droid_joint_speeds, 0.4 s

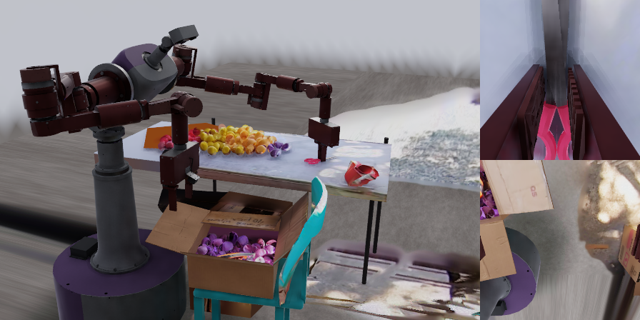R joints 54 30 -4 -110 94 94 51, 381 -410 122, -1 -3 -100, -1 -100 3, 92. L joints -35 63 -12 -60 -78 91 -79, 643 391 16, 0 -1 -100, 73 -68 0, 13. Camera 1006 -1613 738, -32 88 -34, 94 34 0

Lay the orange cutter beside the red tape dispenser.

[0.00, 0.00, 0.00, 0.00, 0.00, 0.00, 0.00, 0.00, 0.00, 0.00, 0.00, 0.00, 0.00, 0.00, 0.00, 0.38]
